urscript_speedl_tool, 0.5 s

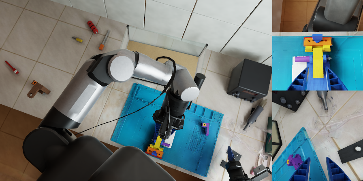R 390 996 16, 10 58 81, 47 69 -55, 26. L 107 973 85, -21 80 -57, -94 -1 33, 28. Camera 1055, 0 96 27, 100 0 0

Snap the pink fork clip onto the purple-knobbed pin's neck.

speedl(in_tool([0.073, 0.091, -0.075, -0.23, 0.24, -0.74]), a=5) # right
rq_move(188) # right
speedl(in_tool([0.000, 0.000, 0.000, 0.00, 0.00, 0.00]), a=5) # left
rq_move(186) # left
